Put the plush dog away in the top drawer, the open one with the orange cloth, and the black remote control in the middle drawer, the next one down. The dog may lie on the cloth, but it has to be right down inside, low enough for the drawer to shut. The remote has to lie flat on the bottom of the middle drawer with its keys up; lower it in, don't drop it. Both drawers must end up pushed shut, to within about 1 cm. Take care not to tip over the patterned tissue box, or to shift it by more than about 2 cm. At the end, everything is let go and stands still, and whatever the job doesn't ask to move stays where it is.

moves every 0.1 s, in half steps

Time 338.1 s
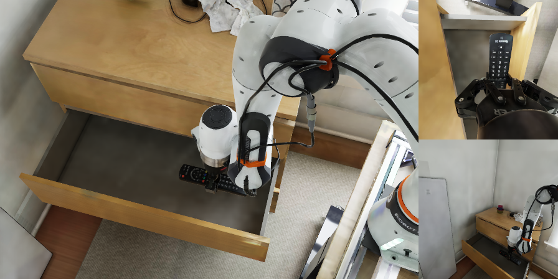C560 R508798386501600499472499404050e544631374

R491602512
R492606510
R494610510
R494610510
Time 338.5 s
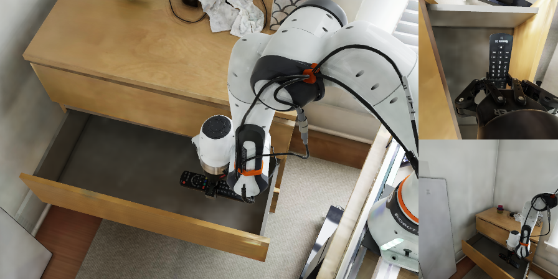C560 R509809386501600498472499404050e542642375

R496618509
R499626508
R499620508
R500624506503496503490
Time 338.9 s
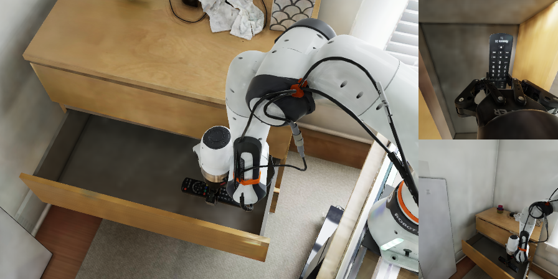C560 R509822386502600498471499404050e541654375

R500626506503496503490
R499618508503496503490
R500614506503496503490
R501606507
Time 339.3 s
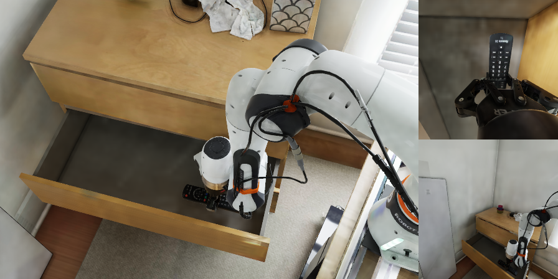C560 R509834386501600499472499404050e542667374

R501594507
R501584507
R502566505
R504560506
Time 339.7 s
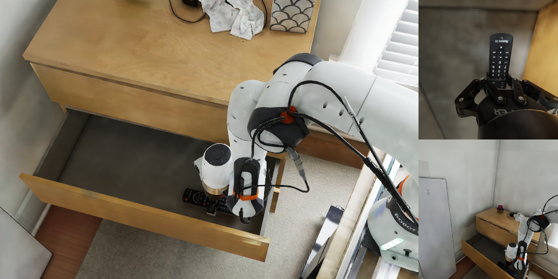C560 R509842386500600499473500404050e543675373

R507554505
R507552503
R510546502
R511546500
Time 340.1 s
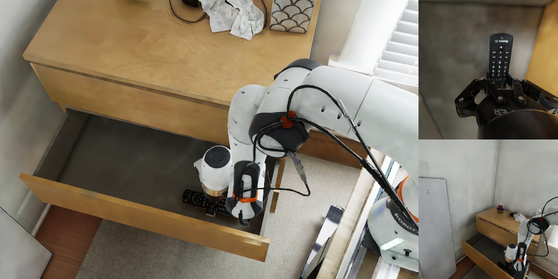C560 R508845387500600500473500404050e544678373

R511548500
R511548500
R511546500
R510540497
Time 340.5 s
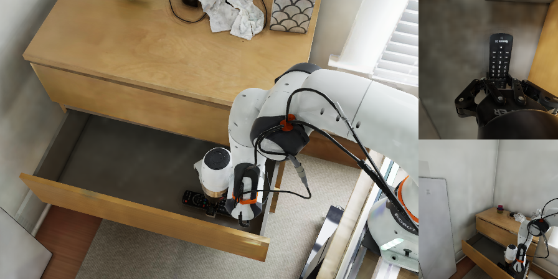C560 R508848387500600500473500404050e545681372

R510534497
R510530497
R512528498
R512528496
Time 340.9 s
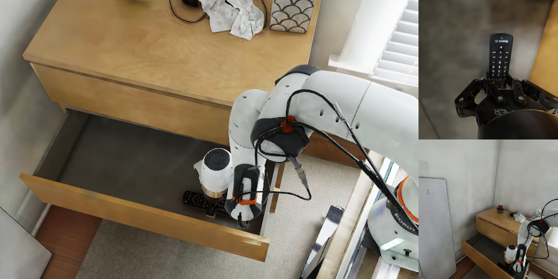C560 R509849387500600500473500404050e545682372

R510526496
R506520496
R501512498
R500506500
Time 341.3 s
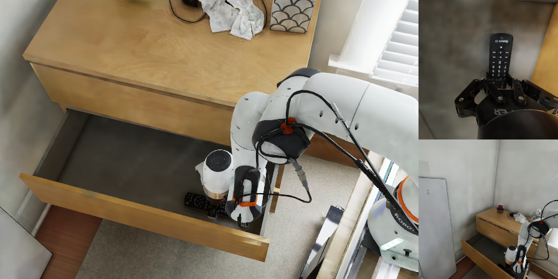C560 R510851387500600500473500404050e546684372

R500506500
R500506500
R500506500
R500506500
R500506500
R500506500
R500506500
R500506500
R500506500
R500506500502500501538
R500506500502500501538
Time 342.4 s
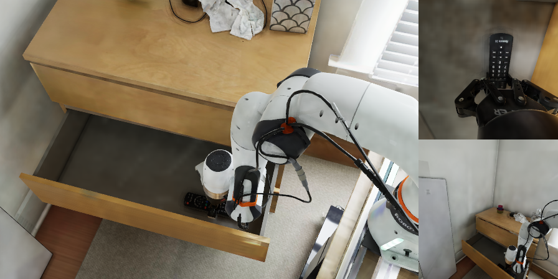C560 R510851387500600500473500404054e546684372

R500506500502500501538
R500504500502500501530
R498500499500500500521
R498498499500500500512
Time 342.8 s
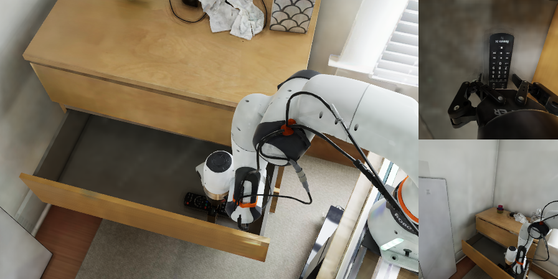C560 R510852387500600500473500404086e547686372

R498496499
hold
hold
hold
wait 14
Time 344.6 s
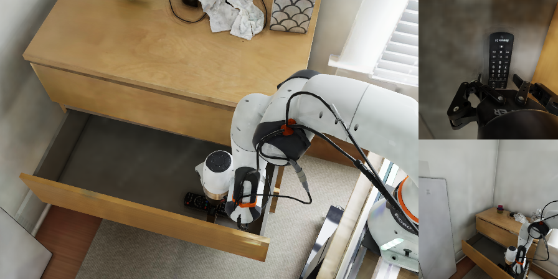C560 R509852387500600500473500404088e546685372

hold
hold
hold
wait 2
R499474502
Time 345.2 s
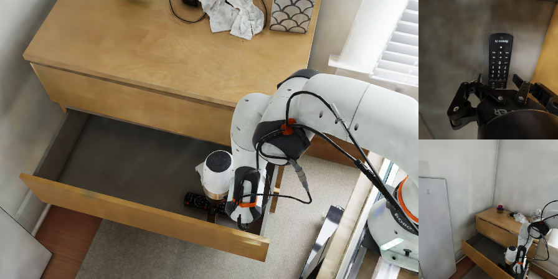C560 R510852387500600500473500404088e546685372

R499446502
R499400502
R500360500
R504334500
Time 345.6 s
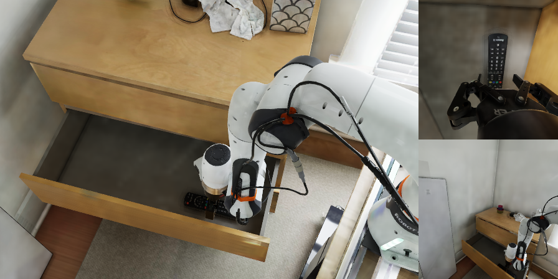C560 R508841387500600499473499404088e543674374

R512318498
R516360498
R519360495
R518358492503500499500
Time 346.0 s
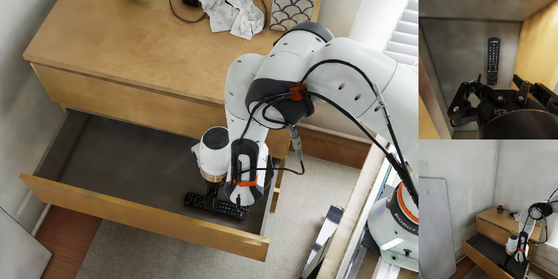C560 R508820387500600499473499404088e540652373

R514356465512500498500
R507352440519500495500
R502390415526500493500
R495428399528502494500
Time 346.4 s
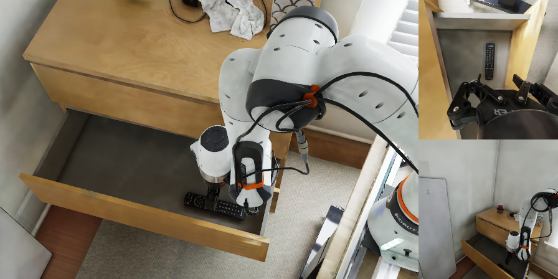C560 R509802379504600507474507404088e536635359

R492464397530502495500
R492486428524502499500
R490502440524502499500
R487510447525502497500
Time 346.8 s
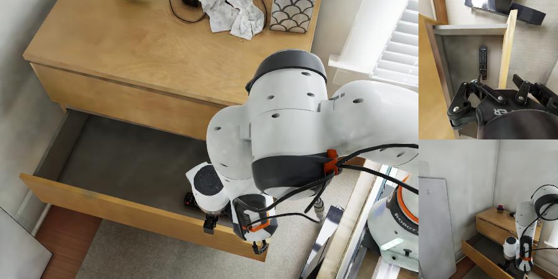C560 R509798363507598519474520405088e532632331

R484518442527502496500
R483520450525500497500
R478524442527500498500
R473528438527500496500
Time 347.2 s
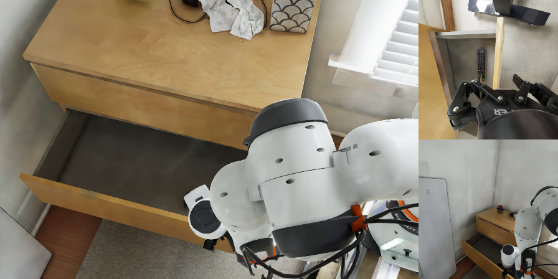C560 R510798353510595529475531408088e535634311

R469532432530500495500
R467530444525498497500
R465540443527498498500
R467550444529498497500
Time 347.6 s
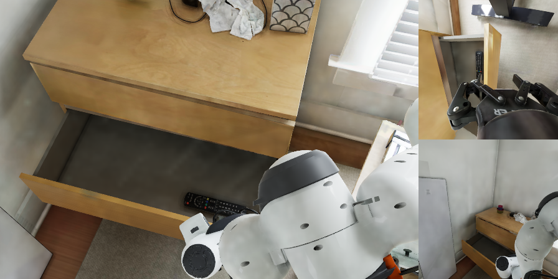C560 R509800341514590540477543413088e541639294

R465556443534500496500
R465580458534498496500
R467600476533498498500
R469596496526498500500
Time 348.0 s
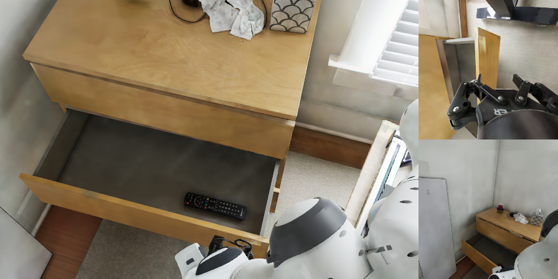C560 R509807333518583553478555420088e546649283

R470606516524498499500
R470612527524498499500
R470592522519498501500
R475590531517496500500
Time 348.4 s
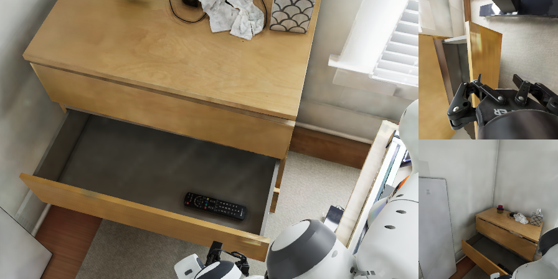C560 R509818335520577560479563425088e548663282

R482586540517496500500
R487568555515496500500
R491552565513496501500
R495536571510496502500
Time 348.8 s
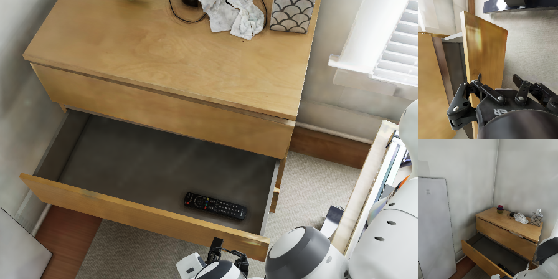C560 R510825343521573565481568430088e548673283

R497522572506498502500e480526539
R498518579e473518545
R503516590501496503500
R512514600
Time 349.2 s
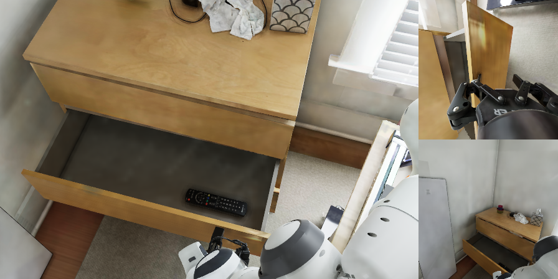C560 R511826352520572566480569431088e546674287

R518512611
R520512616504496501500
R523512619504496500500e474522554
R519512598504494500500e478520549
